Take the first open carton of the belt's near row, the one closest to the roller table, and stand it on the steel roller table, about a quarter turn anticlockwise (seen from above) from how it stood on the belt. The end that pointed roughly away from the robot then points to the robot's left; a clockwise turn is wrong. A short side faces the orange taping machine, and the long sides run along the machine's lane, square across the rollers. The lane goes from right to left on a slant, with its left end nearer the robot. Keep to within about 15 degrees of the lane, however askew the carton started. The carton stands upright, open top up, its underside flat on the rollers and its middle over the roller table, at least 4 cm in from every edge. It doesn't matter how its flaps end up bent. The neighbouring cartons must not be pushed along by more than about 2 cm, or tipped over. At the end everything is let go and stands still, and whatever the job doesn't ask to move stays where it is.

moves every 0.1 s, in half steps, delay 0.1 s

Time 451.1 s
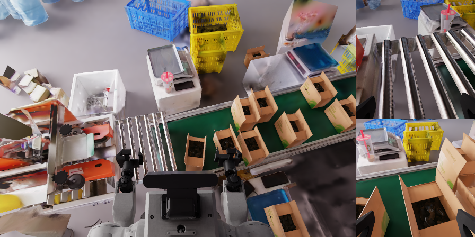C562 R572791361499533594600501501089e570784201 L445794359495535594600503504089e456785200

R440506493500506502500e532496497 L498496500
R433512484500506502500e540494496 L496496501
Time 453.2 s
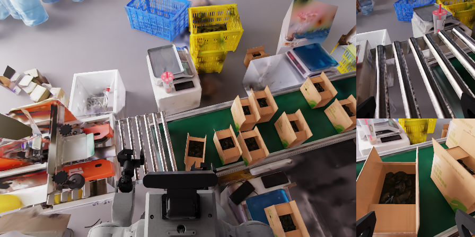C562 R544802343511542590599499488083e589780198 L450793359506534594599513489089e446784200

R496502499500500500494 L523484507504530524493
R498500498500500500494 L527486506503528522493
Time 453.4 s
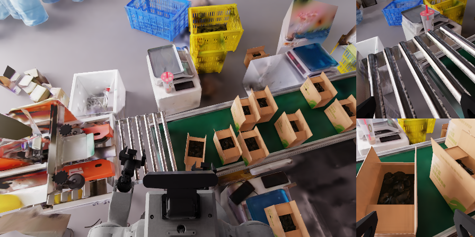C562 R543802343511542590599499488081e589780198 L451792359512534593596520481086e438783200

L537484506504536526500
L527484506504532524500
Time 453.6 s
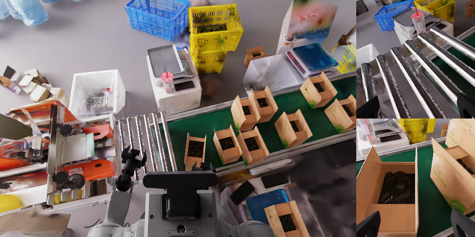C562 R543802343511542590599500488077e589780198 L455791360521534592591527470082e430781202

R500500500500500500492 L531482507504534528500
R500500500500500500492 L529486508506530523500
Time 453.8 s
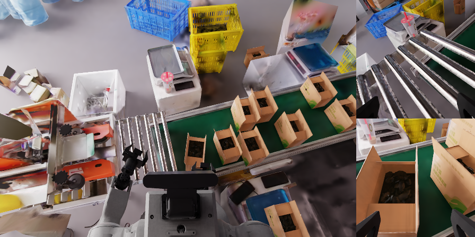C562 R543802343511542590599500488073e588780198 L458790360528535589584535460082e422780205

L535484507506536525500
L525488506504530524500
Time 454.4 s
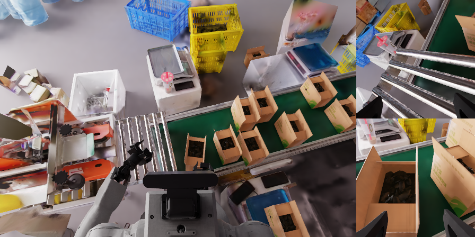C562 R543802342511542590599500488061e588780198 L469786361548540578557553438075e402774218

R500500500500500500492 L531492507504534526500
R500500500500500500492 L518490511505526521500
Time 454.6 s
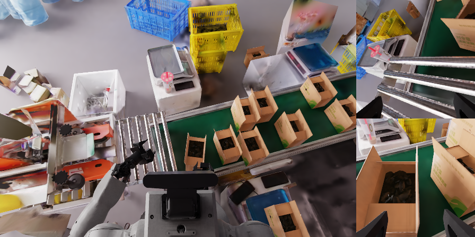C562 R543802342511542590599500488057e588780198 L473785361554544572542560432075e396772225

L530490510506532523500
L522488513506528523500
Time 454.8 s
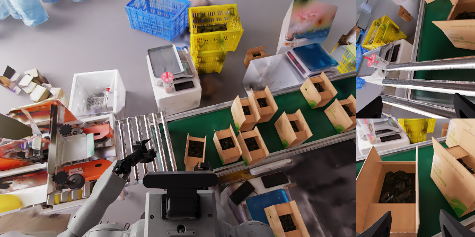C562 R543802342511542590599500488052e588780198 L476784362558547567531564429075e392770231

R500500500500500500492 L529496508504532526494
R500500500500500500492 L522490513506530523494
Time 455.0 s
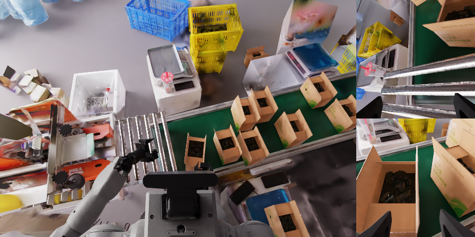C562 R543802342511542590599500488051e588780198 L479785361561551561520565426074e390768236

L522490515506532523500
L522492515505530521500
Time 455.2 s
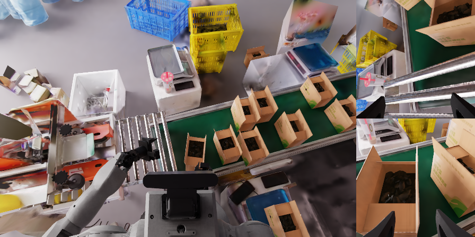C562 R543802342511542590599500488044e588780198 L483785362564556553502567426069e387766244

R500500500500500500495 L526492514506530523500
R500502500500500500494 L524494514506528523500
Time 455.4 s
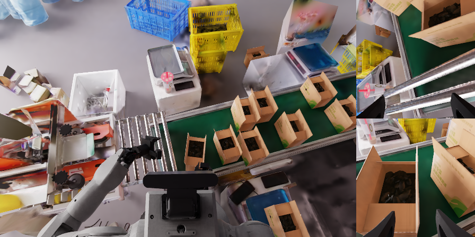C562 R543802342511542590599500488043e588780198 L485785362565559548492568427069e387766248

L528492514508532523500
L525492516507530521500
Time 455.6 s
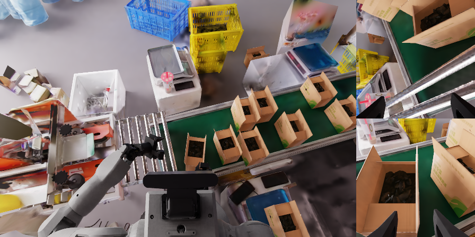C562 R543802342511542590599500488039e588780198 L489786362564565540475567430069e387765256

L529494516506532523493
L528496514505528521493
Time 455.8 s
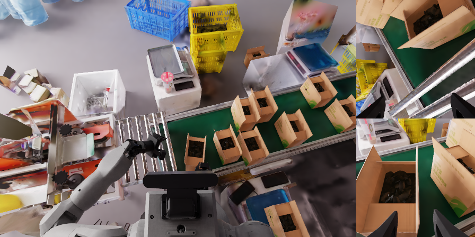C562 R543802342511542590599500488039e588780198 L490786363563569535464566434067e387764261

L537494515505532521500
L532494513505530519500
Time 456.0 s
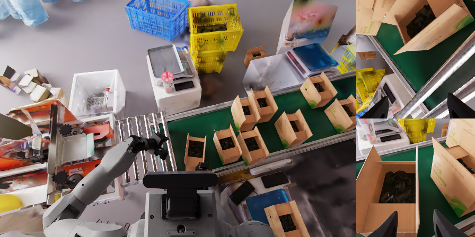C562 R543802342511542590599500488039e588780198 L494786363560575527449562441062e389764269

R500500500500500500496 L537500515506534523500
R500498500500500500496 L531496516507530521500
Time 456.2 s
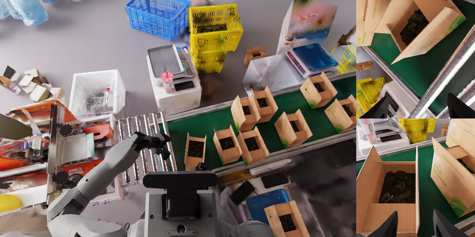C562 R543802342511542590599500488038e588780198 L496788363558579522440559446062e391764274

L539496516508534523500
L530496514505528519500
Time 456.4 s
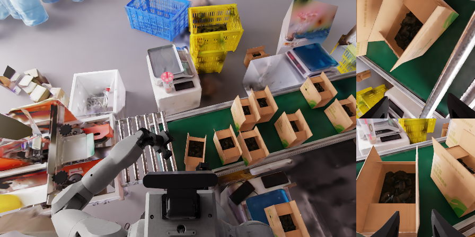C562 R543802342511542590599500488035e588780198 L500788365552584516427553457062e395763282

L542504512504536524493
L530498514505528517493
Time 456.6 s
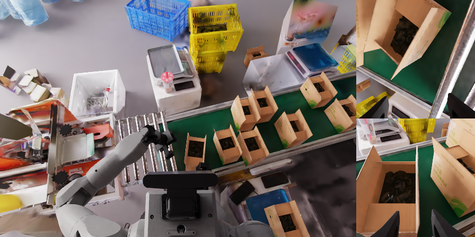C562 R543802342511542590599500488035e588780198 L502789365548587512420549464060e398763286

L543504516506538525500
L545502517507544531500
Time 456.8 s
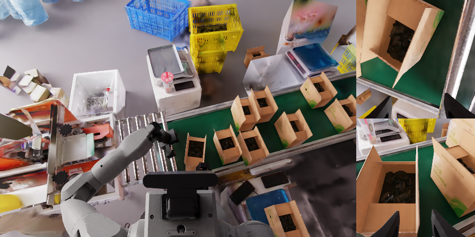C562 R543802342511542590599500488035e588780198 L506790366541591507412541477055e403762294

L554510512507550535500
L555494518508538523500
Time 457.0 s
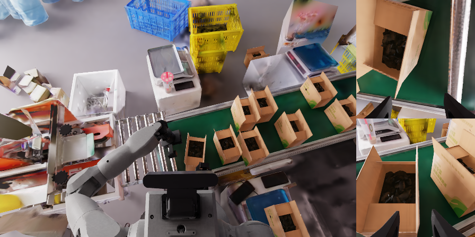C562 R543802342511542590599500488035e588780198 L510794366528596501404528495055e409761301

L539494516507528519500e527452573
L522498511504520512496e503446560
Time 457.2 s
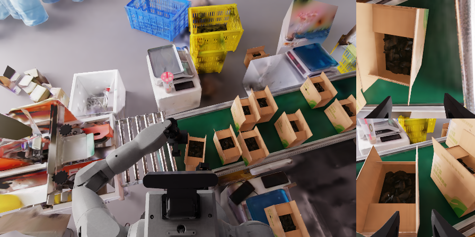C562 R543802342511542590599500488035e588780198 L515793366523597501403523505055e413759307

L506498513504514512500e496446551
L497490519503504506500
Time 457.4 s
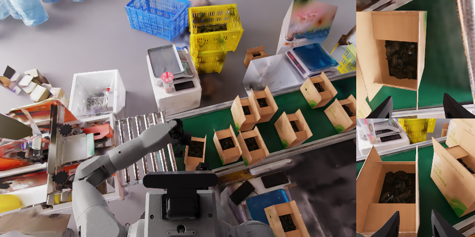C562 R543802342511542590599500488035e588780198 L517794366518598500402518512051e413755312

L496490515
L497498505
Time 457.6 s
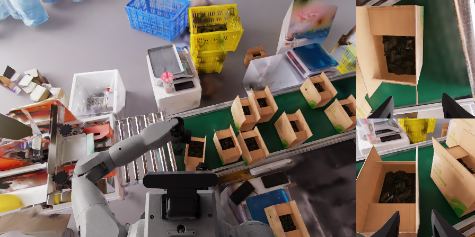C562 R543802342511542590599500488035e588780198 L516792368518598502402517512051e413752314

L498504498
L497504496
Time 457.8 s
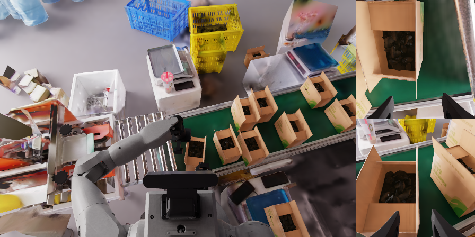C562 R543802342511542590599500488035e588780198 L516791369518598502402518511051e413752314

hold
hold
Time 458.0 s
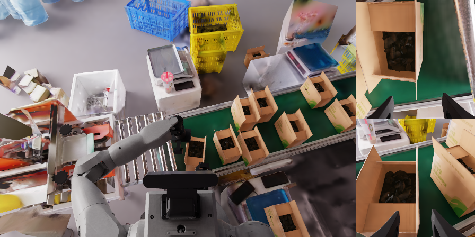C562 R543802342511542590599500488035e588780198 L516791369518598502402518511051e413752314

hold
hold
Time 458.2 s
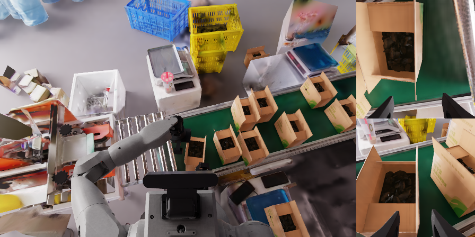C562 R543802342511542590599500488035e588780198 L516791369518598502402517511051e413752314

hold
R503508506 L504514501
R504514512 L507526503
R508524523501500506500 L511552506e507500505
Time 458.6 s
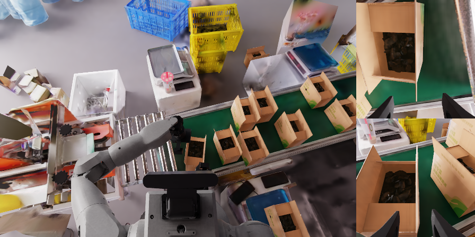C562 R543804343511543590599499488035e588780198 L516794369518598501402518511051e413752314

R511532533502500510500e486510512 L517568507e513504504
R512534539e483514521 L520572511
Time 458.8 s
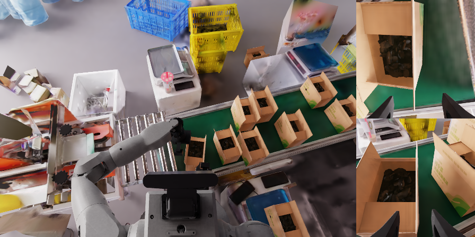C562 R544806344510543590599501489035e588780199 L516800369518598500402518511051e414753313

R503534536 L523564517
R497530535 L522562509
